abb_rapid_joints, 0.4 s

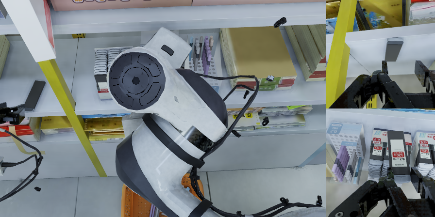R joints -3 -27 43 -110 -10 115 37, 413 29 182, 62 -6 -79, -4 99 -11, 32. L joints -9 -59 23 -157 8 144 14, 418 407 73, 70 -12 -70, 16 99 0, 46. Camera -3 33 718, 52 -3 -85, -6 -100 0
T_ROB_R: MoveAbsJ [-2.6,-27.5,42.8,-109.6,-10.3,115.5,37.2], vmax, fine, tool0;
T_ROB_R: g_MoveTo 31.9;
T_ROB_L: MoveAbsJ [-9.3,-59.0,23.2,-157.4,7.8,144.4,14.2], vmax, fine, tool0;
T_ROB_L: g_MoveTo 45.8;

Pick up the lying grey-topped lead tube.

T_ROB_R: MoveAbsJ [-3.9,-26.6,44.4,-108.3,-9.3,116.0,42.8], vmax, fine, tool0;
T_ROB_R: g_MoveTo 0.0;
